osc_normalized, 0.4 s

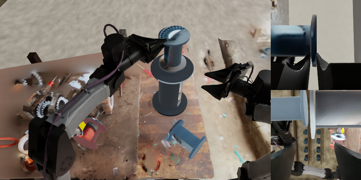R 352 -267 237, 75 66 0, 0 -1 -100, 71. L 427 -105 396, 60 -80 1, -2 0 100, 11. Camera -118 25 823, 64 -1 -77, -14 -99 -10

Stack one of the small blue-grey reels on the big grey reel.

[0.000, 0.000, 0.000, 0.000, 0.000, 0.000, -0.65, 0.004, 0.008, -0.039, 0.005, 0.016, 0.006, 1.00]
